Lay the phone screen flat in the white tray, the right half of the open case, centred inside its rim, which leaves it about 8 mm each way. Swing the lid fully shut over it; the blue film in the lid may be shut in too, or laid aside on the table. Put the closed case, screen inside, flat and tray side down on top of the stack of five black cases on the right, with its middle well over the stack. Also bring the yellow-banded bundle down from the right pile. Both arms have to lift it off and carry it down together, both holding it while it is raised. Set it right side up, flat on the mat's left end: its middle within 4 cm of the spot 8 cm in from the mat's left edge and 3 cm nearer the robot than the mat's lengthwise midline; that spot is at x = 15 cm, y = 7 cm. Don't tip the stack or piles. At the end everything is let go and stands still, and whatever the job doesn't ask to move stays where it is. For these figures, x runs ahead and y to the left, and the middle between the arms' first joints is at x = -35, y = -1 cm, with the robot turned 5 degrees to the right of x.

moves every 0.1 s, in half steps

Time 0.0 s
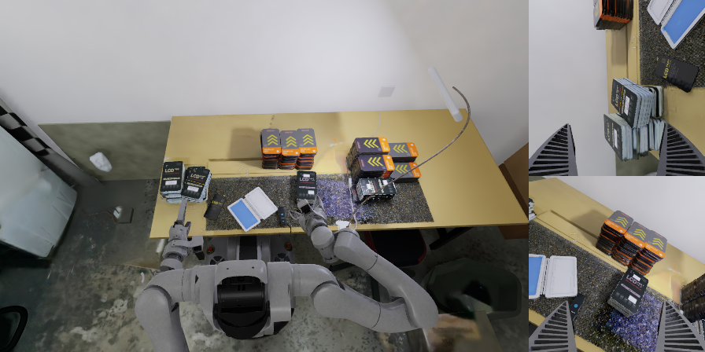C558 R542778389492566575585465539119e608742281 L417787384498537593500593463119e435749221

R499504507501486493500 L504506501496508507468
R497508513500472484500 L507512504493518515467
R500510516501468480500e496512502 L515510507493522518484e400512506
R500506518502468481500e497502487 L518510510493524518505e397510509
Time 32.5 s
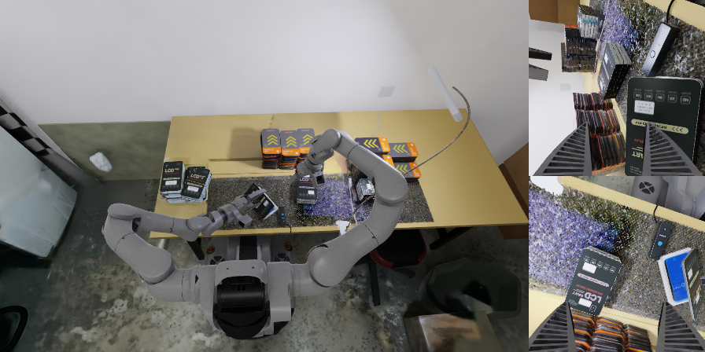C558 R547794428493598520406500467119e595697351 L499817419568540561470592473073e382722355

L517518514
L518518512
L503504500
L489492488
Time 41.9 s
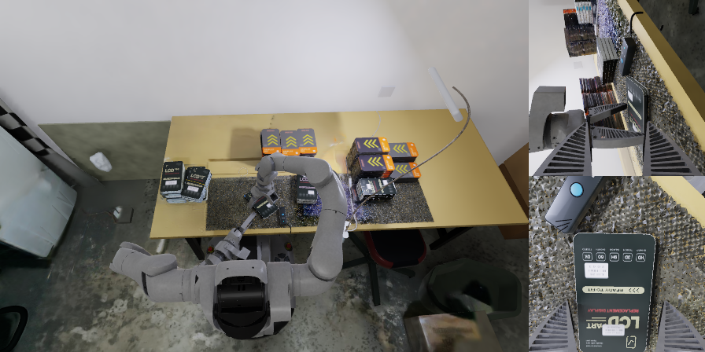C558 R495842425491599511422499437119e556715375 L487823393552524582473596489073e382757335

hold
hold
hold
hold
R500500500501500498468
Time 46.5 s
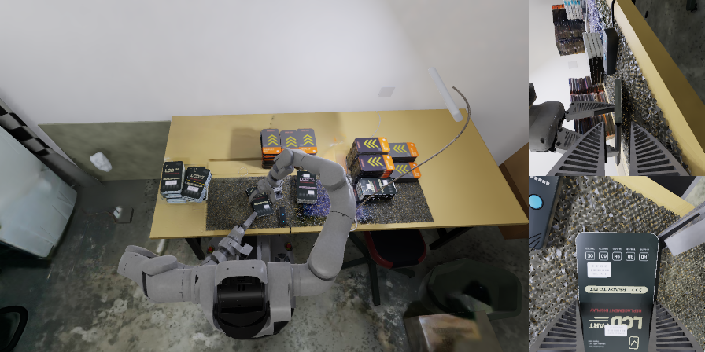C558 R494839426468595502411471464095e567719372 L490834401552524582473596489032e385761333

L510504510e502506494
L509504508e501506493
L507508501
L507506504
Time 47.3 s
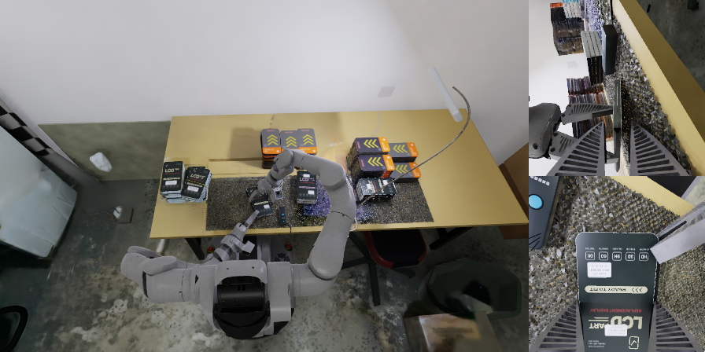C558 R494839426468595502411471464095e567719372 L492836404552524582473596489032e387763334

L506504508
L506504508
L508502509
L508502506
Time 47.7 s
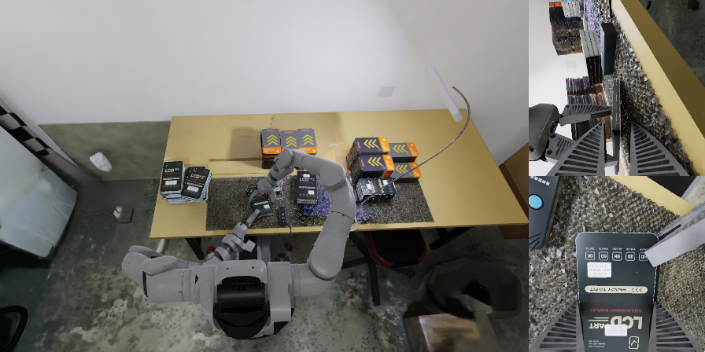C558 R494839426468595502411471464095e567719372 L492836405552524582473596489032e388763334

L505502504
hold
hold
hold
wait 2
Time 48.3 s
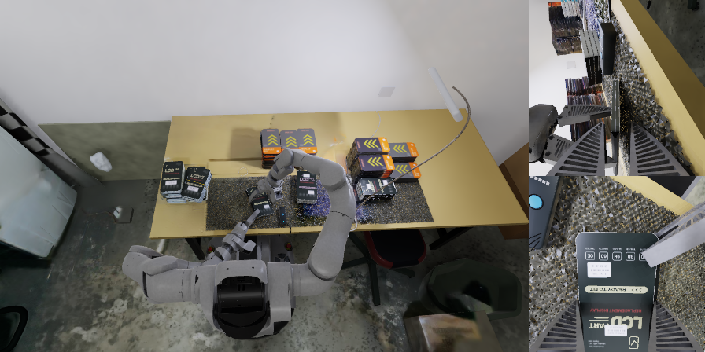C558 R494839426468595502411471464095e567719372 L493837406552524582473596489032e388763334

L502498501498500499469
L502498501498500499469
L500498500500500500487
L498500499500500500489
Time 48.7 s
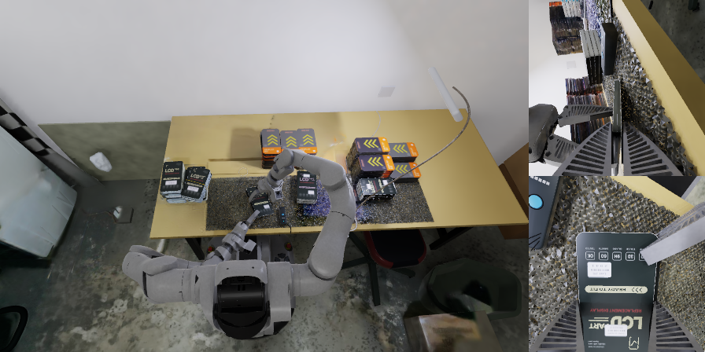C558 R494839426468595502411471464095e567719372 L493836406552525582473596488012e388763334

L500500500500500500489
L500500500500500500489
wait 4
R500500500502500501526
R500500500502500501526
R500500500500500500518
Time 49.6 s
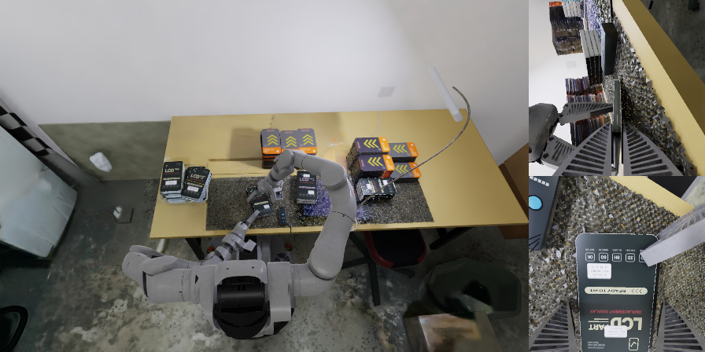C558 R494839426468595502411471464119e567719371 L493836406552525582473596488012e388763334

hold
hold
hold
hold
R504488495
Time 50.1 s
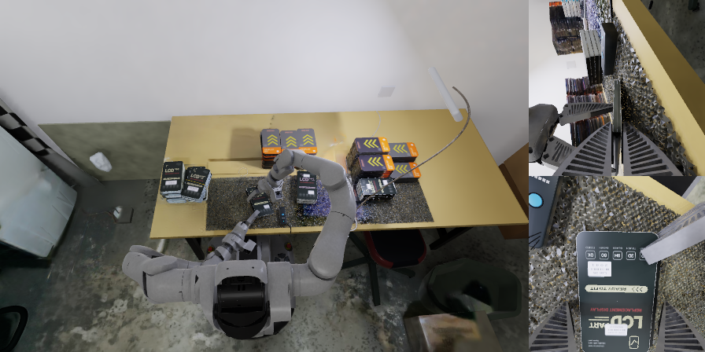C558 R494839426468595502411471464120e567718371 L493836406552525582473596488012e388763334

R508476496
R520442501
R530414501
R536396504
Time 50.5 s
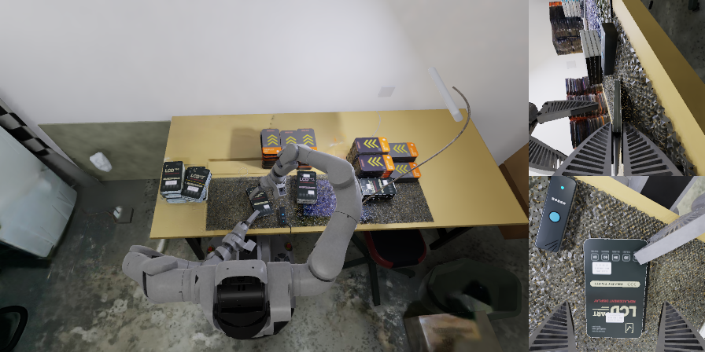C558 R498827425468595501412471464120e572712370 L493836406552525582473596488012e388763334

R537392505
R544394503504500498500
R551398498508500496500
R563406492519498492500
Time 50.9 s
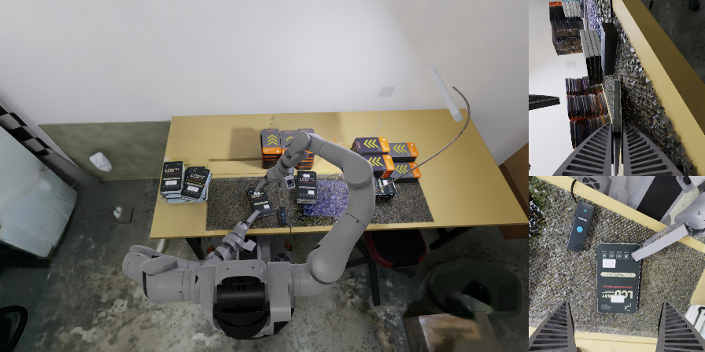C558 R507807423470595505411474462120e581700364 L493836406552525582473596488012e388763334

R571412489527496489500
R573412493531496487500
R572412494531496487500
R573414493533496488500
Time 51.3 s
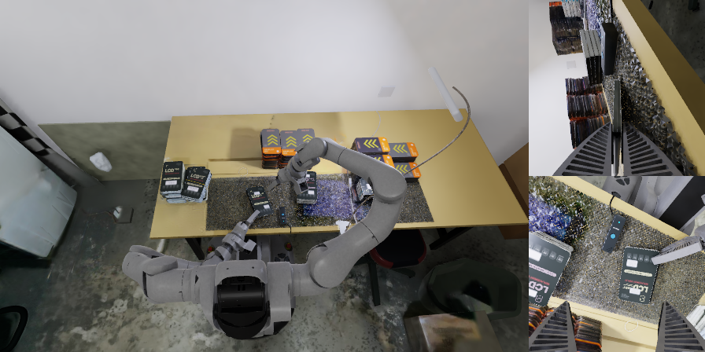C558 R522791420479595523411492454120e595693350 L493836406552525582473596488012e388763334

R573414493533498488500
R542446496519500495500
R513478500506500499500
R504498501
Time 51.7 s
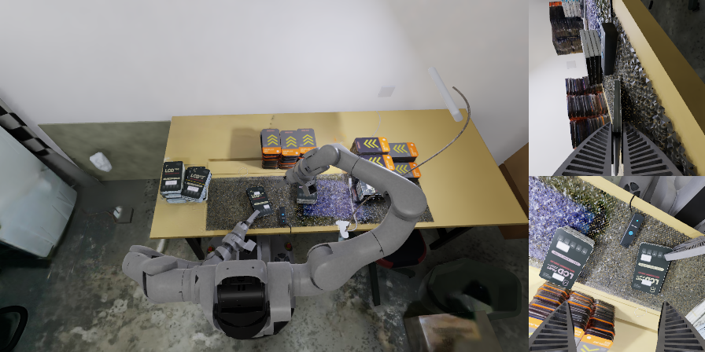C558 R529782419482593533412500453120e602693340 L493836406552525582473596488012e388763334

hold
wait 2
L500462500506500487490
L500424500512500473490
L509426502510502469490
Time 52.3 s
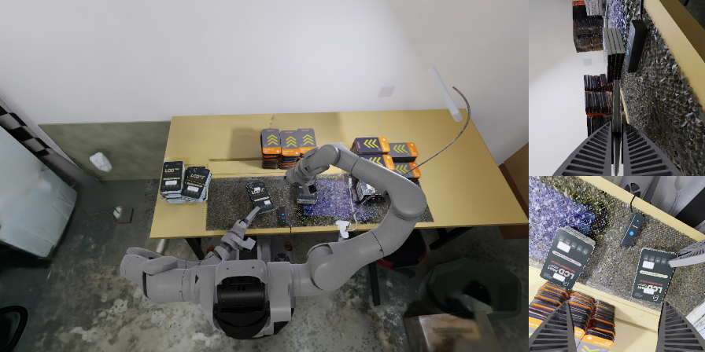C558 R529782419483593533412500453120e602693340 L494826407555513583485599494012e386762333

L519440505507506472490
L524466509504510485490
L524492512500510497490e496494505
L523498516498510499490e498492509
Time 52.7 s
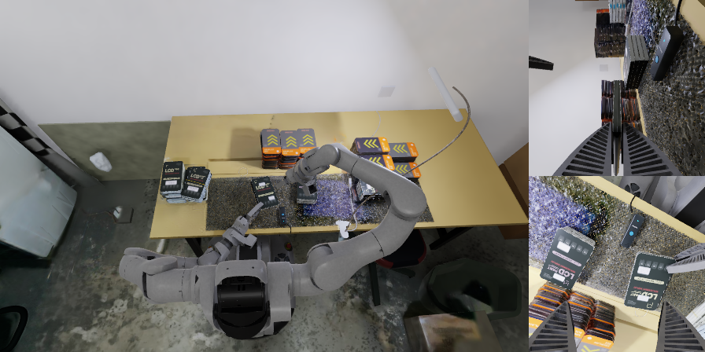C558 R529782419483593533411500453120e602693340 L499819409561506579494600497012e384761333

L525498513498510499490
L524498515499510502490
L527496517499512502490
L523496513500510500490
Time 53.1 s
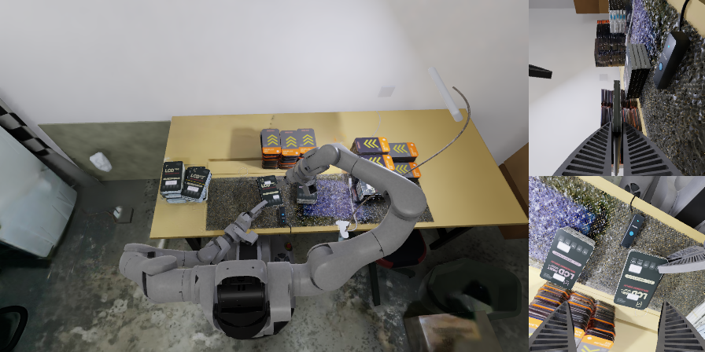C558 R529782419483593533411500453120e602693340 L504819411567507574493600497012e385759336

L523498513500508500490
L527500514498510499490
L529498516498510499490
L526496519500510500490
